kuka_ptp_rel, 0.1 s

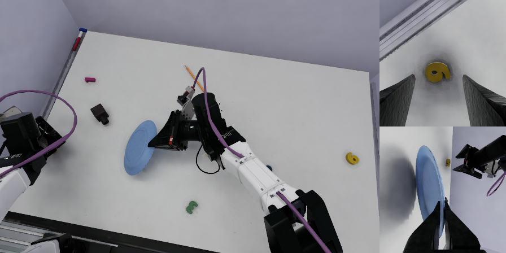R joints 38 126 89 2 -49 62, 328 138 125, -3 92 -39, -2 39 92, 5. L joints 22 80 39 -9 -22 -23, 279 479 54, 41 58 -71, 82 -58 0, 61. Camera 145 1 779, 36 7 -93, 19 -98 0

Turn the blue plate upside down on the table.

R: PTP_REL {A1 -0.07, A2 0.05, A3 -0.46, A4 0.15, A5 -0.13, A6 0.06}
R: GRIP(20.1)
L: GRIP(59.9)
